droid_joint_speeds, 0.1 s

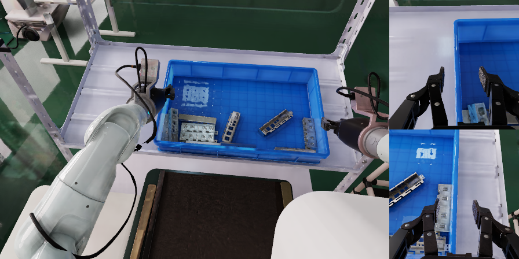R joints 106 -54 -67 81 -133 -65 134, 713 -234 431, 78 4 -63, 5 -100 0, 47. L joints -93 60 45 -71 152 58 -123, 777 287 442, 88 4 -47, 4 -100 0, 48. Camera 125 86 1062, 62 9 -78, 14 -99 0

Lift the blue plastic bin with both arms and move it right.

done
